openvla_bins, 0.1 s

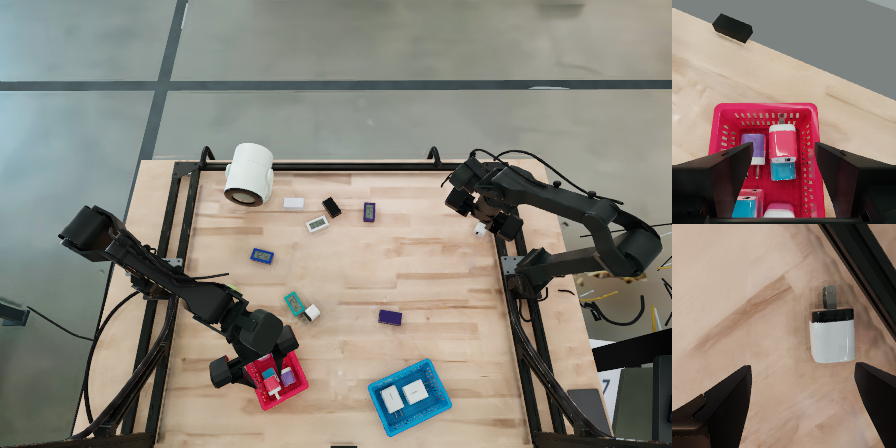R 374 -9 1066, 11 27 96, 82 53 -24, 54. L -152 338 877, 28 84 47, -89 40 -19, 53. Camera 1027, 0 -43 -91

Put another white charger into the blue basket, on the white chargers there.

133 130 129 127 130 130 171 128 128 128 128 128 128 172
